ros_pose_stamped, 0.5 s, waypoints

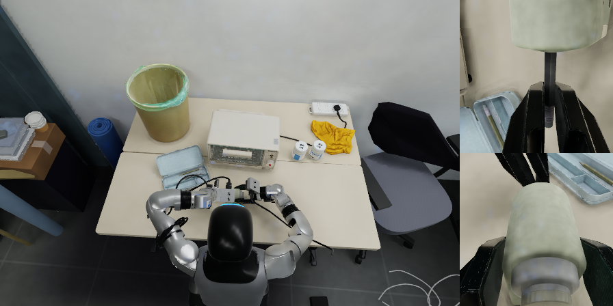R 301 -11 60, 3 95 -31, 100 -3 -1, 47. L 304 64 62, 47 -19 -86, -87 4 -48, 6. Camera -169 14 1106, 54 1 -84, 4 -100 2
right_pose: {position: {x: 0.3010, y: -0.0113, z: 0.0602}, orientation: {x: -0.584, y: -0.562, z: -0.418, w: 0.410}}
right_gripper: {position: 0.0474}
left_pose: {position: {x: 0.3037, y: 0.0643, z: 0.0620}, orientation: {x: -0.651, y: 0.713, z: -0.237, w: 0.113}}
left_gripper: {position: 0.0065}

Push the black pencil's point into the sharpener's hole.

right_pose: {position: {x: 0.3001, y: -0.0111, z: 0.0593}, orientation: {x: -0.584, y: -0.563, z: -0.416, w: 0.411}}
right_gripper: {position: 0.0024}
left_pose: {position: {x: 0.3047, y: 0.0627, z: 0.0605}, orientation: {x: -0.657, y: 0.708, z: -0.229, w: 0.119}}
left_gripper: {position: 0.0000}
